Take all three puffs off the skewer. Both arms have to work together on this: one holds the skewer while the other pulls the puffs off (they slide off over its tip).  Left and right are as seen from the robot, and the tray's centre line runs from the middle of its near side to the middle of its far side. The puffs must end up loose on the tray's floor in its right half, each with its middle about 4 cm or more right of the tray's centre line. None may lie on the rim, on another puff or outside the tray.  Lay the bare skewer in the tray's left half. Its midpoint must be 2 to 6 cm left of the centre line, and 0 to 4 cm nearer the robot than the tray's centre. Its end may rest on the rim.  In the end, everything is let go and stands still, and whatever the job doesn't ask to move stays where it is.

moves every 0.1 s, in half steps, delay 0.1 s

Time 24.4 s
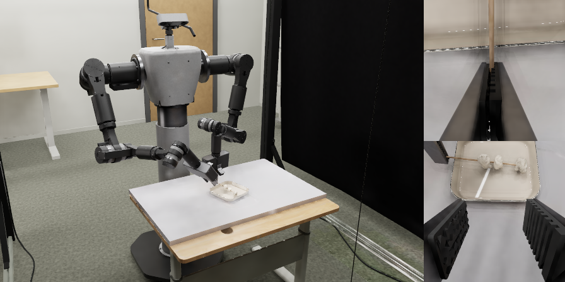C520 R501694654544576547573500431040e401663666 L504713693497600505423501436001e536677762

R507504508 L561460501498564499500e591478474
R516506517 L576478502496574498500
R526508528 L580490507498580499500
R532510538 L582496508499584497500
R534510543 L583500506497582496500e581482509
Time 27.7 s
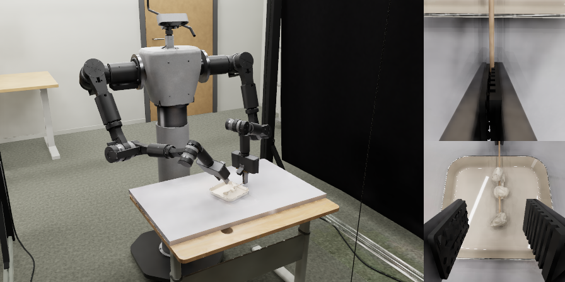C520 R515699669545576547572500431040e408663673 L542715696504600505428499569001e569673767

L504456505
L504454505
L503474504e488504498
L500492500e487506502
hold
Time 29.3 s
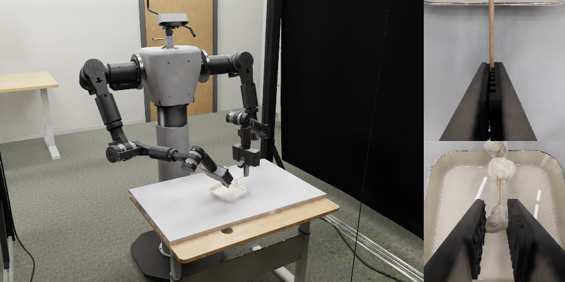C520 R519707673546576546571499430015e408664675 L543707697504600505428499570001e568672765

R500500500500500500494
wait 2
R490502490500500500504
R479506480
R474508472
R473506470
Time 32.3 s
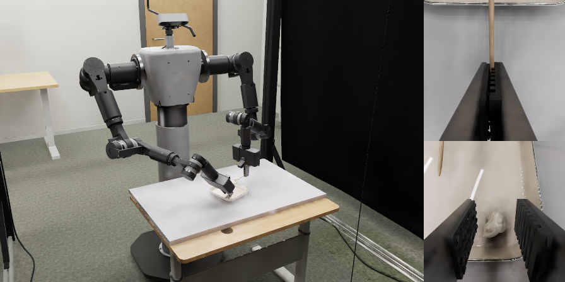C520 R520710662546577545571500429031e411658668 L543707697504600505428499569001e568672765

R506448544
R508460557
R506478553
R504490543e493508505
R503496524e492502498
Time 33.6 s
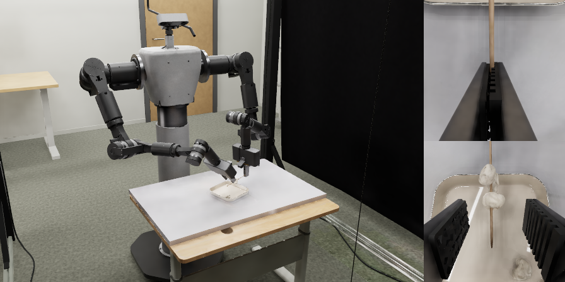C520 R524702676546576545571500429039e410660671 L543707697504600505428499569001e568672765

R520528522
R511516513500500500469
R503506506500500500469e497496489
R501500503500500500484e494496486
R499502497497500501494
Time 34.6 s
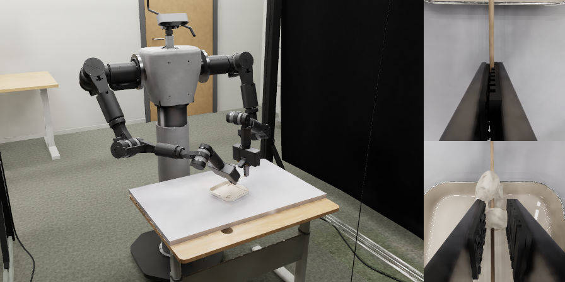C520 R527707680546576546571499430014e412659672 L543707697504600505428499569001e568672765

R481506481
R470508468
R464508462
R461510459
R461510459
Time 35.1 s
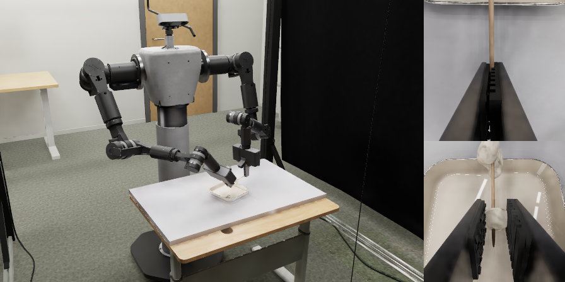C520 R521708674546576546571499430014e408660669 L543707697504600505427499569001e568672765

R464508465
R472506471
R485502485
R496502495
hold
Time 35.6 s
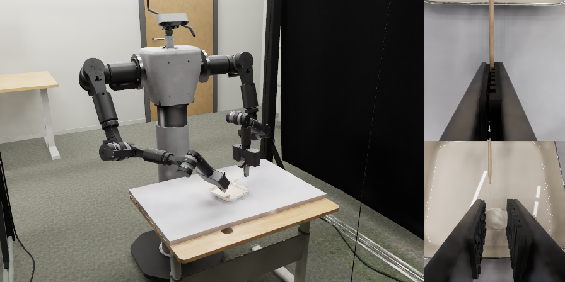C520 R515709666546577545571499430014e403662666 L543707697504600505428499569001e568672765

hold
R494512503
R488524505
R489528503
R495524502
R499516502500500500514
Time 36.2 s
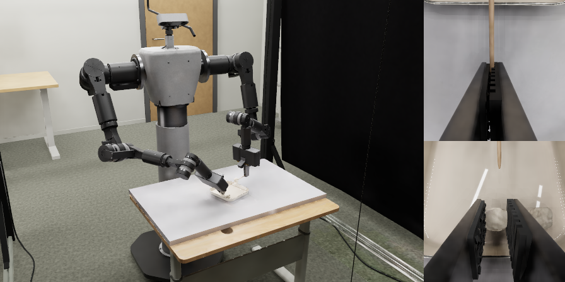C520 R513713667546576546571499430014e401663667 L543707697504600505428499569001e568672765

R499508502500500500514
R500502500500500500506
hold
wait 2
R502482501
R503462504
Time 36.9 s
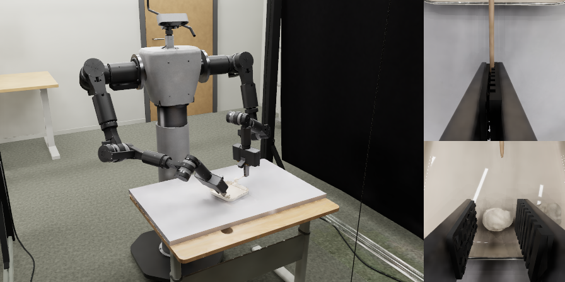C520 R513714667546576546571499430028e401663668 L543707697504600505428499569001e568672765

R513444514500500500512
R524432519500500500512
R538442534
R551456545
R544472544
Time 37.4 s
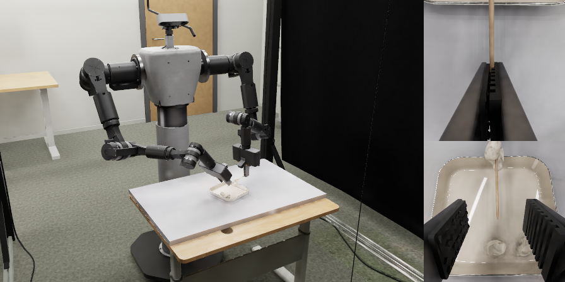C520 R519701673546576546571500429040e405661667 L543707697504600505428499569001e568672765

R536484535
R517494518
R506496506
hold
hold
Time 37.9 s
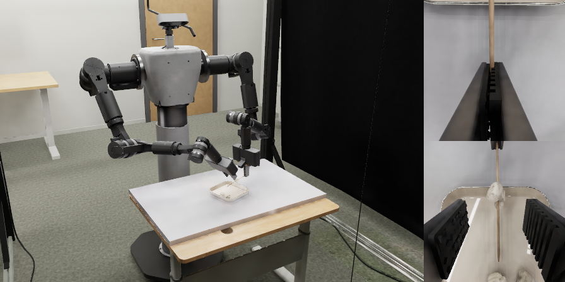C520 R524698678546576546571500430040e411659670 L543707697504600505428499569001e568672765

R510512512
R520526522
R524530527
R524532527
R520526522
R513520518e509490496
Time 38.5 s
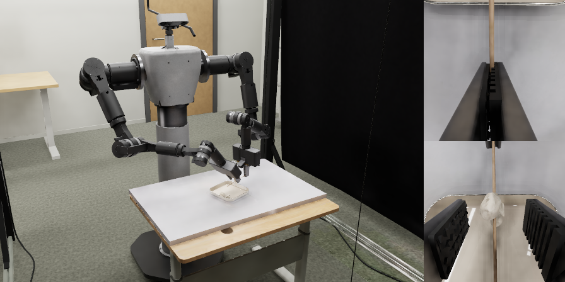C520 R529705683546576546571499430040e414658673 L543707697504600505428499569001e568672765

R508510511500498500467e504490488
R501506503499498502467
R501502498500500500482
hold
hold
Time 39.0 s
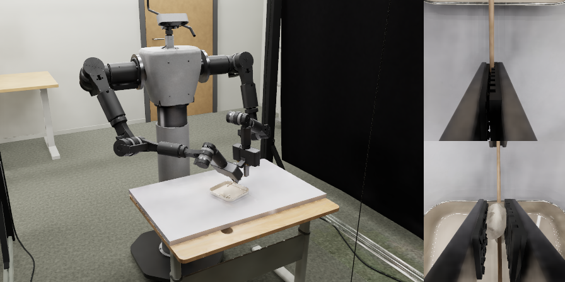C520 R531707685545576546572500430011e414658673 L543707697504600505428499569001e568672765

hold
R491502491
R483506482
R470510471
R465510463
R461510459
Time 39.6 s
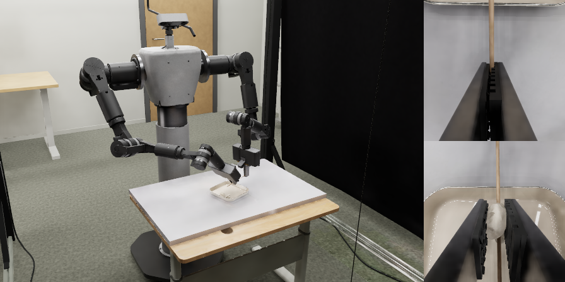C520 R527708681546576546572499430011e411659671 L543707697504600505428499569001e568672765

R461510459
R461510459
R461510459
R467508464
R472508471
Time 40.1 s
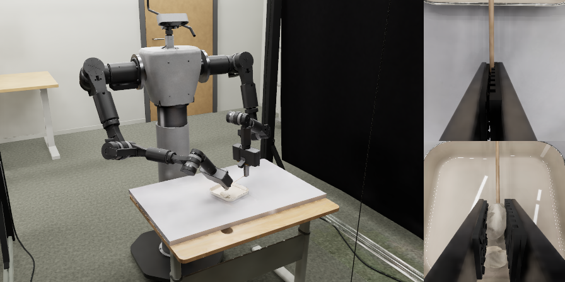C520 R518710671546576546572499430011e404661666 L543707697504600505428499569001e568672765

R486504483
R495502493
R498500499
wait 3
R487500511 L491500500500492500500
R474500523 L481498501500482500500
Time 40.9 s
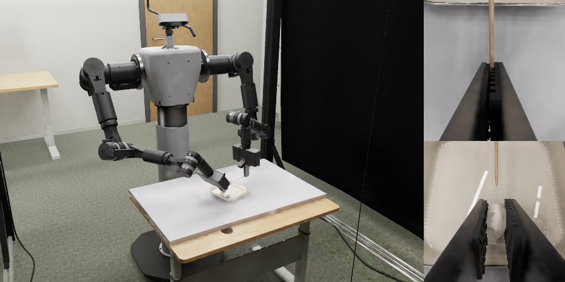C520 R515710668546576546571499430011e401662665 L542707697504600505427499568001e567673765

R464510529 L464498503499464502500
R461518531 L452498504499450502500
R473524522 L445500505499442502500
R485524510 L444500504499438502500
R495514504500500500517 L444500504499434502500
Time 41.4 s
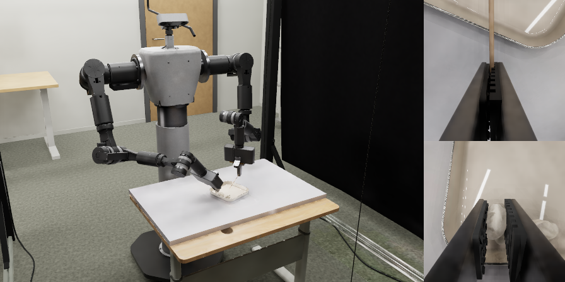C520 R507713674546576546571499430011e393667668 L533706698502600505405501532001e553677765

R499508502500500500517 L444500504501430503500
R499502502500500500508 L444502504501430503500
L444504504499430502500e441506509
R500494500 L445508505499432502500e458504511
R500492500 L452512504499438502500
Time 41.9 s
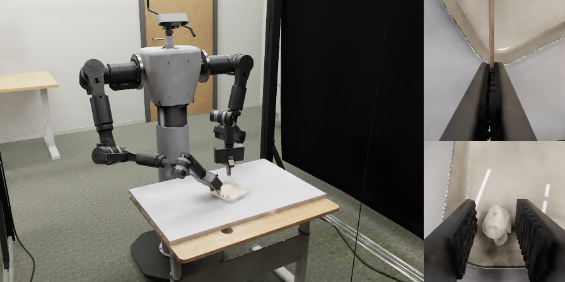C520 R507714675546576546572499430027e393667668 L520706698499600504406501466001e533679767

R499478497 L457522504501444503500
R499466493 L459532505501448503500e473508520
R499454477500500500532 L472532505501468503500e510508515
R498446461500500500532 L491530504501488498500
R498452444498500499517 L499524502501494498500
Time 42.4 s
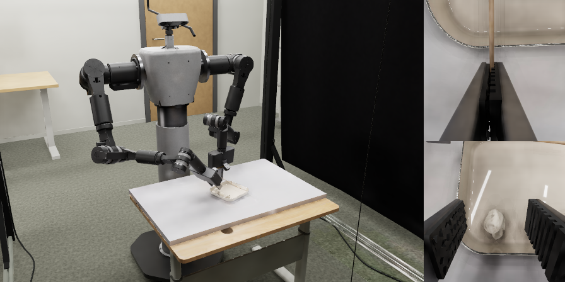C520 R507707673545576546572500430051e393666665 L511712699496600503428499430001e527680771

R496460436 L499516502e534504500
R494476447 L501508503500500500522e545502497
R497484460 L509506500499502497522
R500492479e508494498 L504504500500500500511
R501498494e507500504
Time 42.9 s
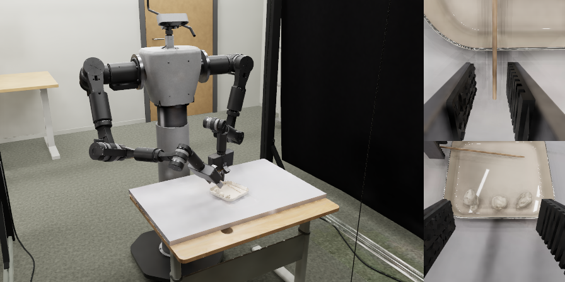C520 R506700661546576546572499430060e394661659 L510715699496600503430500429022e532681771

hold
hold
hold
hold
L501474498500500500518
L501450498500500500518
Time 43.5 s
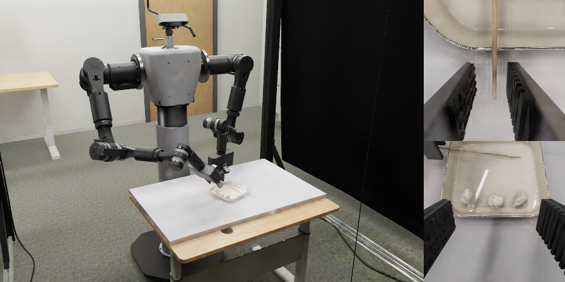C520 R506699660546576546571499430060e395661659 L511715700497600504430500429028e532681771

L500444496498500499506
L500448496e520486467
L500470496e523490478
L506490494
hold
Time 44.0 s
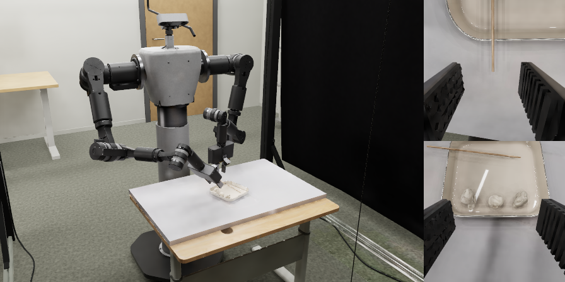C520 R506699660546576546571499430060e395661659 L511704699497600503430500429040e533679765

hold
hold
hold
hold
hold
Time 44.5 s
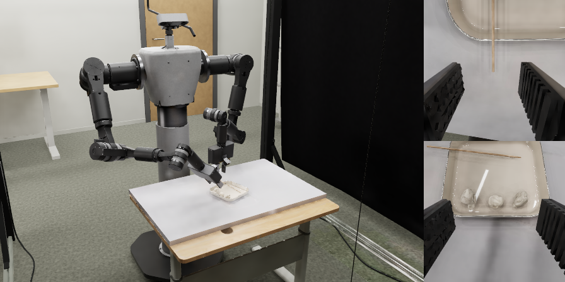C520 R506699660546576546571499430060e395661659 L511705699497600503430500429040e534679765

hold
hold
hold
hold
hold
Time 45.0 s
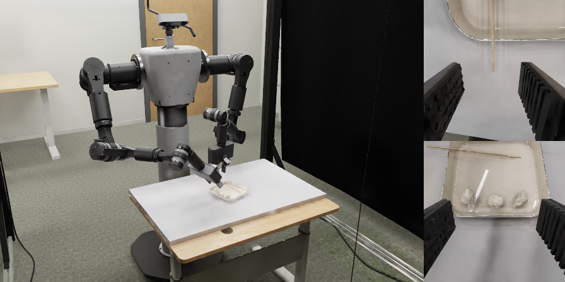C520 R506699660546576546571499430060e395661659 L511705699497600503430500429040e534679765

hold
hold
hold
hold
hold
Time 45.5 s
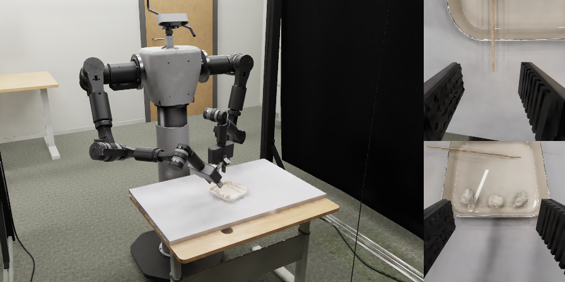C520 R506699660546576546571499430060e395661659 L511705699497600503430500429040e534679765

done
